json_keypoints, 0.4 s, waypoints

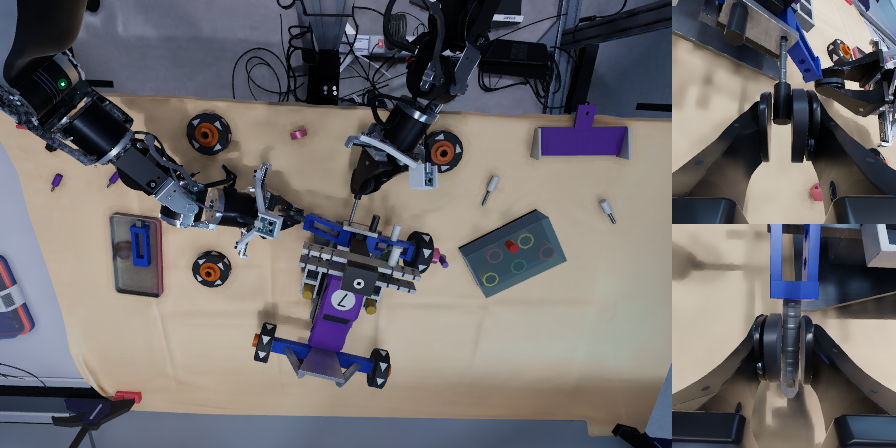R 332 -70 54, 30 77 -56, 95 -28 13, 12. L 268 43 93, 86 -43 -27, -18 -75 64, 11. Camera 120 12 679, 34 -2 -94, -2 100 -2
{"right": {"points": [295.9, -162.8, 120.7, 317.0, -65.5, 51.8, 347.4, -74.5, 55.8]}, "left": {"points": [164.8, 95.1, 124.9, 265.2, 31.3, 103.0, 270.9, 54.7, 83.0]}}

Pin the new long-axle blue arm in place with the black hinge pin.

{"right": {"points": [295.4, -163.1, 120.8, 323.2, -67.6, 52.8, 342.2, -73.4, 55.3]}, "left": {"points": [177.5, 91.5, 125.1, 278.9, 31.9, 99.4, 282.5, 46.9, 86.7]}}
